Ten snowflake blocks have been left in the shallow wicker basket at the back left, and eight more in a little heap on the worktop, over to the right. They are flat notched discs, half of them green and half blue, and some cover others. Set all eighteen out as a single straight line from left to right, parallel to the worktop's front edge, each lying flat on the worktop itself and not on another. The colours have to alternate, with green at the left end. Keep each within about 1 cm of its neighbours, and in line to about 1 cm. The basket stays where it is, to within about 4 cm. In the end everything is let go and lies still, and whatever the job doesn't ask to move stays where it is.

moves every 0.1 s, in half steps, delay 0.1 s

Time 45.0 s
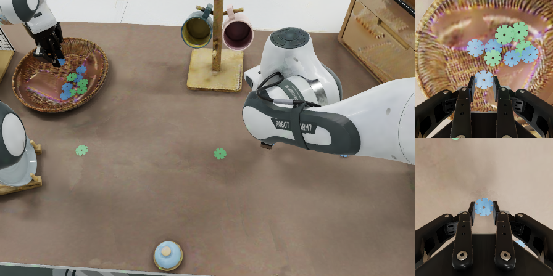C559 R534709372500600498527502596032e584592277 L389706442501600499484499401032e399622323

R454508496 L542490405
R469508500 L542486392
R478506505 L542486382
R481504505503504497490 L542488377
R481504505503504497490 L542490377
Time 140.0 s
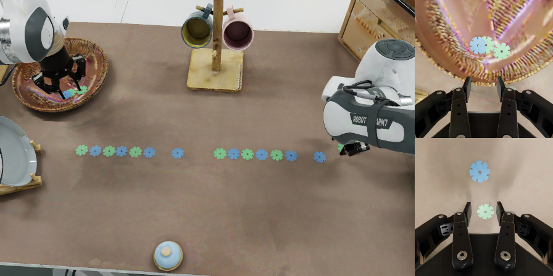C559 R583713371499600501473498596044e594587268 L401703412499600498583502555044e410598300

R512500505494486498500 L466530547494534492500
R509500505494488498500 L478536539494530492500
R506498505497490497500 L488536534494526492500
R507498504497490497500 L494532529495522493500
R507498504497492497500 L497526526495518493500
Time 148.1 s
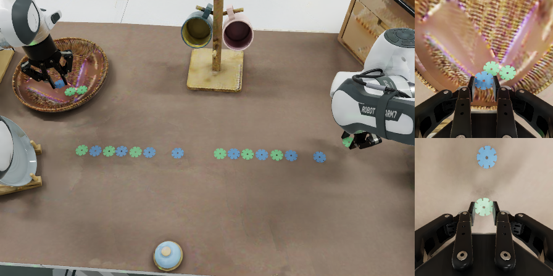C559 R587708372501600500464501593032e595587267 L393704420502600494593500536032e407605309

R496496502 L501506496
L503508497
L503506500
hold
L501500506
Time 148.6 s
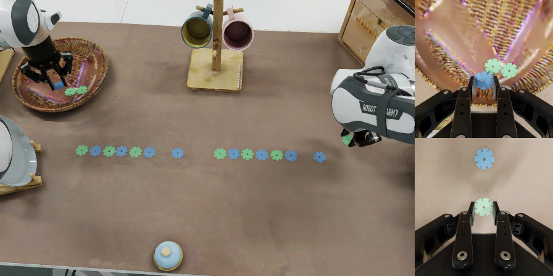C559 R587708372500600500464500593032e595587267 L393705419502600493593501536032e407605309

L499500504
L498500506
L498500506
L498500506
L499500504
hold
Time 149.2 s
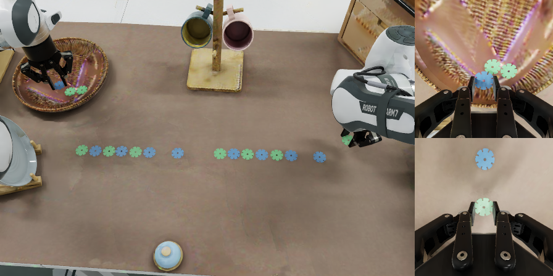C559 R587708372500600500463500593032e595587267 L393705420501600494593501537032e407605309

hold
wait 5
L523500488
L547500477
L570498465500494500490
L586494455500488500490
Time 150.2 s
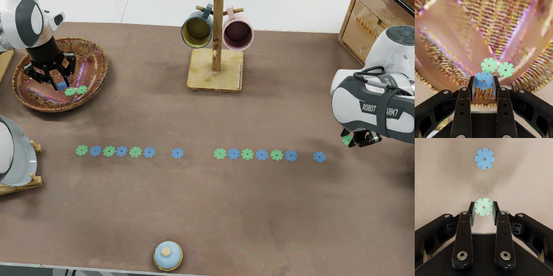C559 R587708372500600499464501593032e595587267 L398706418501600494593501537032e408603307

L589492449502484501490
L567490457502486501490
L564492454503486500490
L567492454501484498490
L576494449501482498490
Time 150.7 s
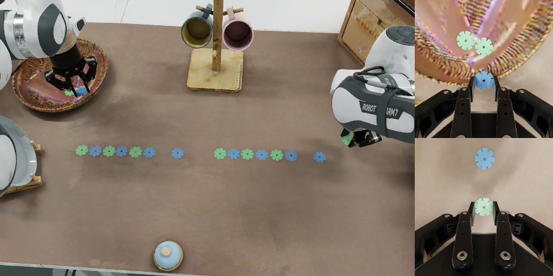C559 R587708372500600499464501593032e595587267 L413705412501600495589501545032e413599301

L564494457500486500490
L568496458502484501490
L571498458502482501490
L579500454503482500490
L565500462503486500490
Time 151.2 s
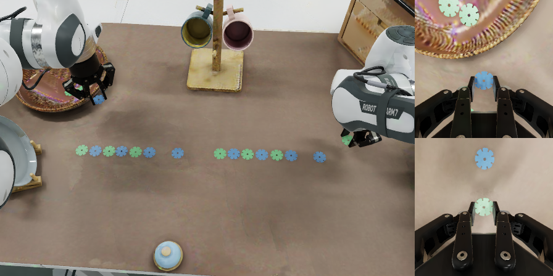C559 R587708372500600499464501593032e595587267 L427705404501600495584502554032e416596296

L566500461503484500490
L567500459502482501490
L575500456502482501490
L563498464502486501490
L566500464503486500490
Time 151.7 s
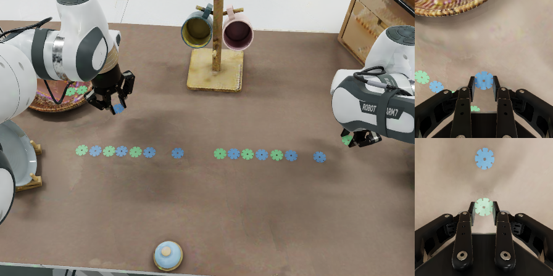C559 R587708372500600499464501593032e595587267 L442706397501600496578502562032e419593291

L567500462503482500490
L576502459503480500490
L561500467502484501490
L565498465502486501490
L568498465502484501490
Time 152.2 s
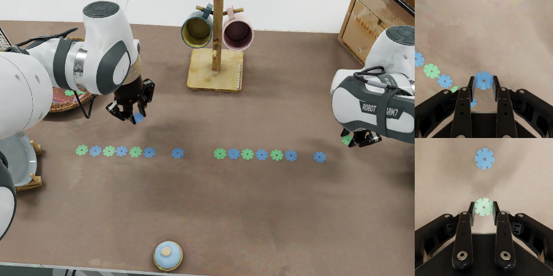C559 R587708372500600499464501593032e595587267 L454708391501600496572502569032e421592288

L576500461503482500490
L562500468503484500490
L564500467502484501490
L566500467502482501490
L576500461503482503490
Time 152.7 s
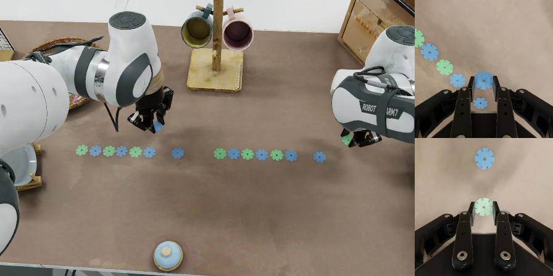C559 R587708372500600499464501593032e595587267 L467709384501600497565502576032e424592286

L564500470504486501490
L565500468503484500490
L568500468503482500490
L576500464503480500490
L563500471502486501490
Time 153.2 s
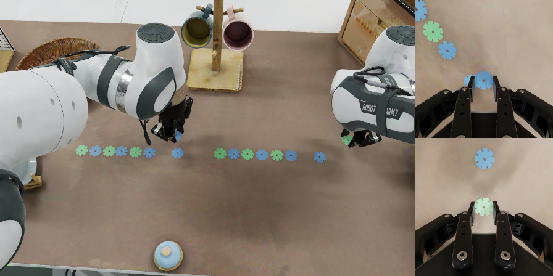C559 R587708372500600499464501593032e595587267 L482710376501600498556501583032e427592284

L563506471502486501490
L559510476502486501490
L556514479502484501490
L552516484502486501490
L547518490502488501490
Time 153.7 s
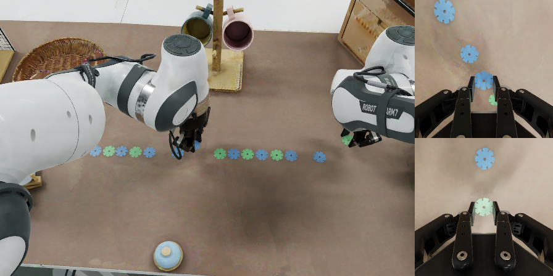C559 R587708372500600499464501593032e595587267 L491711370500600499549501587032e429592283

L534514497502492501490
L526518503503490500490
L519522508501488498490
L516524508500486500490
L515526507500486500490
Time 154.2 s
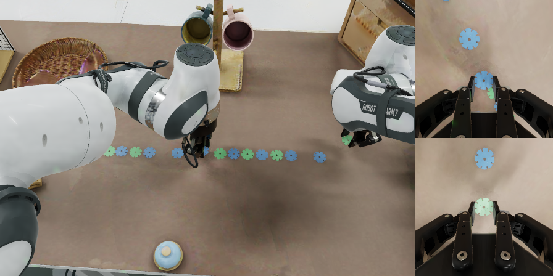C559 R587708372500600499464501593032e595587267 L495713369500600499543500590032e431593284

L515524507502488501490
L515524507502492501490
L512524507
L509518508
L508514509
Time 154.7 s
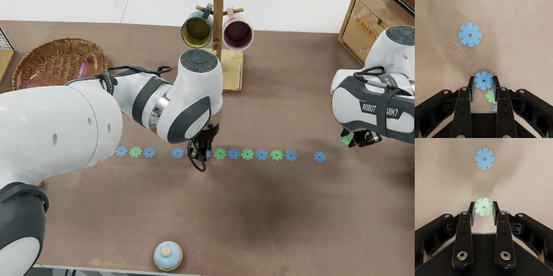C559 R587708372500600499464501593032e595587267 L496717368500600500539500592032e432594285

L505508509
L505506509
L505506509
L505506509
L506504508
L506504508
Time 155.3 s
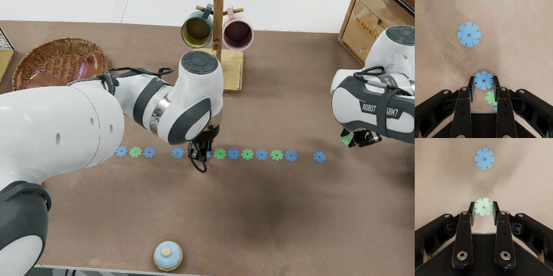C559 R587708372500600499464501593032e595587267 L496718369500600500539500592032e433594286

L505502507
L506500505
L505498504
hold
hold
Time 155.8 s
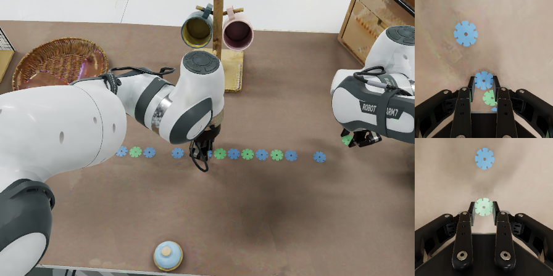C559 R587708372500600499464501593032e595587267 L497718370500600500539500592032e433595286

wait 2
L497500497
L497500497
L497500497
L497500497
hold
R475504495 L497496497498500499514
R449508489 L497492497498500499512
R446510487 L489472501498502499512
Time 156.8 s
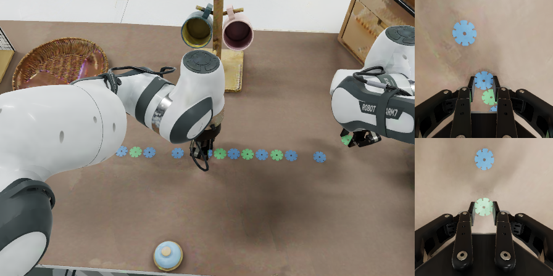C559 R585708372500600499463500593032e595587267 L497718370500600500538500592035e433595286

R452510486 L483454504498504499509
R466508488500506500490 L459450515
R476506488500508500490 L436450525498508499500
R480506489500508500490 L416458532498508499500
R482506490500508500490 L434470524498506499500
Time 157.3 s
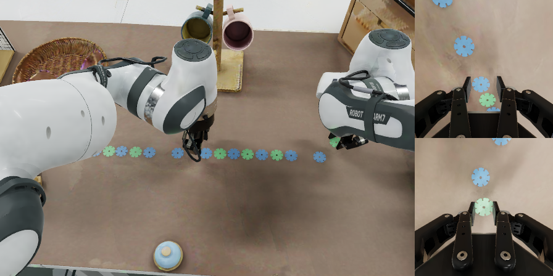C559 R579709371500600499462500593032e594587267 L490712375500600500539500592044e431594286

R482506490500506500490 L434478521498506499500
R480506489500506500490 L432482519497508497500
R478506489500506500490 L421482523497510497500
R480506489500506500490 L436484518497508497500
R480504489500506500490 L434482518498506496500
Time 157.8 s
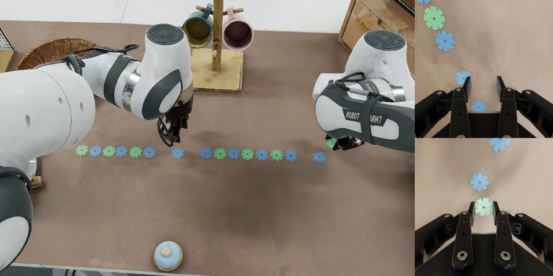C559 R576710371500600499463500593032e593587268 L475710383498600500540500591044e427593287

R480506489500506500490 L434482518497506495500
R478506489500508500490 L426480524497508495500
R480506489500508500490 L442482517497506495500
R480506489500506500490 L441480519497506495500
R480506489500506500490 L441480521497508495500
